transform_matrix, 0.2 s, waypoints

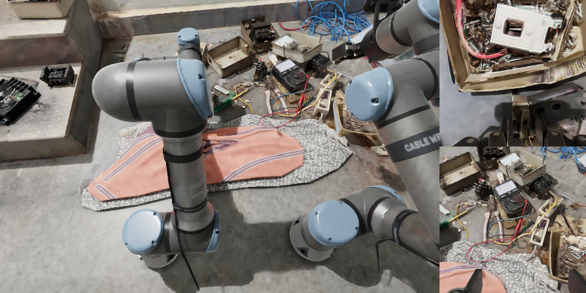R 374 -325 441, 52 -1 -85, -2 -100 0, 87. L 604 133 50, 0 0 -100, 90 -43 0, 32. Camera -162 40 942, 50 0 -87, -4 -100 -2
right matrix: 0.853 -0.016 0.521 0.374 -0.013 -1.000 -0.009 -0.325 0.521 0.001 -0.854 0.441; gripper: 0.087
left matrix: 0.428 0.904 -0.004 0.604 0.904 -0.428 0.003 0.133 0.002 -0.005 -1.000 0.050; gripper: 0.032

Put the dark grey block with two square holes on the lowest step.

right gripper: 0.088
left matrix: 0.427 0.904 -0.005 0.603 0.904 -0.427 0.005 0.135 0.002 -0.006 -1.000 0.040; gripper: 0.029
